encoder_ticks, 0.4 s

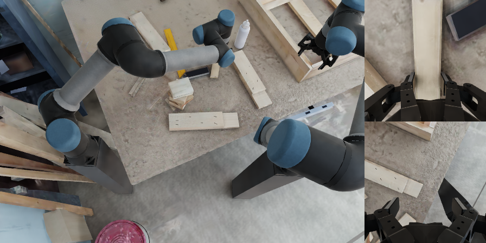R joints -204 -117 116 -89 -90 17, 325 -472 318, 0 1 -100, -66 -75 0, 85. L joints -238 -33 56 -112 -90 130, 546 -148 17, 0 0 -100, 14 99 0, 38. Camera -309 20 1135, 39 0 -92, 5 -100 2
-269,713,3371,1040,1025,2244,85,-659,1672,2680,772,1025,3523,38

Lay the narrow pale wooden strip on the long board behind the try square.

-269,713,3371,1040,1025,2244,85,-659,1658,2668,798,1025,3523,0
